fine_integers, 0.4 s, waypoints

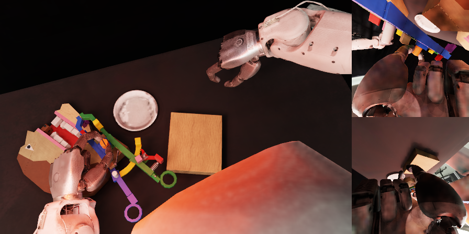R 486 -196 118, -10 22 -97, -74 -66 -8, 15, tips -49 -81 194, -46 -102 194, -28 -77 96, -8 -81 89, 9 -88 81. L 429 155 135, 46 -69 -56, 88 44 19, 16, tips -50 80 192, -49 107 193, -29 79 95, -10 81 92, 9 87 82. Camera 186 62 801, 34 -14 -93, -37 -93 0
48628,-19555,11780,-27135,11988,2654,1510,-4906,-8061,19423,-4600,-10244,19410,-2815,-7678,9617,-800,-8123,8943,946,-8847,8069,42936,15498,13502,12445,18119,-4255,1644,-5014,8015,19241,-4932,10669,19325,-2871,7870,9536,-970,8081,9162,877,8747,8156

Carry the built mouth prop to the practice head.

48590,-19538,11754,-27146,12026,2607,1659,-4890,-8096,19406,-4588,-10213,19396,-2805,-7664,9631,-798,-8120,8946,946,-8848,8069,43408,20191,12813,10220,18788,-3317,0,-5010,8016,19241,-4923,10647,19316,-2875,7875,9530,-970,8081,9161,876,8748,8155
